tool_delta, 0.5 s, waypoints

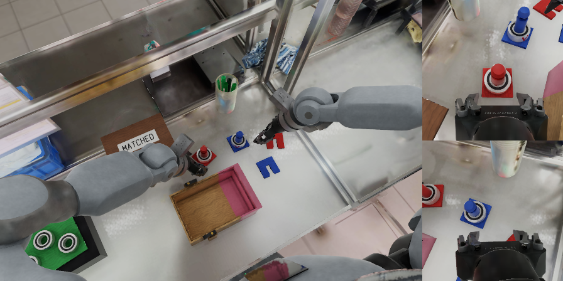R 169 929 431, -29 94 18, 67 6 74, 67. L -43 974 353, 32 88 35, 74 0 -67, 73. Camera 988, 0 91 40, 100 0 0

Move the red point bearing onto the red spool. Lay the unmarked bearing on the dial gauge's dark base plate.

R532474498522515437499 L512500449500501514503
